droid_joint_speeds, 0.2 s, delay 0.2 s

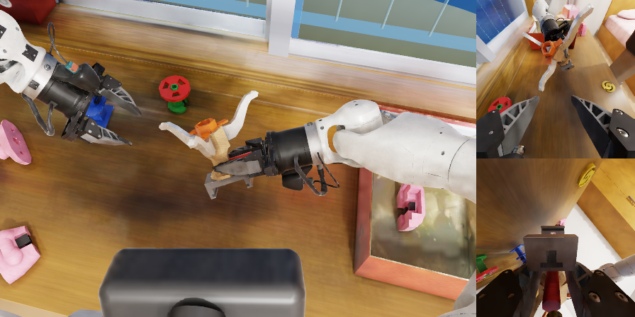R joints -14 -46 -22 -80 -87 -5 -55, 390 14 147, -12 96 -25, -80 5 60, 30. L joints -27 -43 57 -76 -71 -19 -66, 436 186 189, -12 -70 -70, -98 17 0, 60. Camera 0 -25 854, 49 2 -87, 2 -100 -1

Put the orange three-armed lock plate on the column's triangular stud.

[-0.02, -0.01, 0.03, -0.04, 0.51, -0.48, 0.19, 1.00, 0.00, 0.02, 0.01, 0.00, 0.00, 0.00, 0.01, 0.27]
